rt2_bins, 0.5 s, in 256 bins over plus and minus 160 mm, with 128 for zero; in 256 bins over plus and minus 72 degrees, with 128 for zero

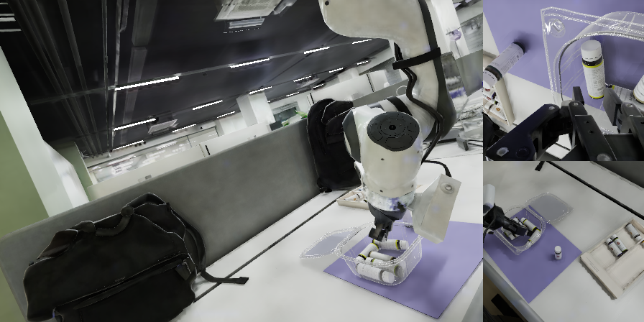R 429 54 62, 48 -40 -78, 8 90 -42, 28. Camera 72 577 388, 86 -51 -6, -49 -79 -37

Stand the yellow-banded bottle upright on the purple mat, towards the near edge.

0 127 125 114 128 128 128 173
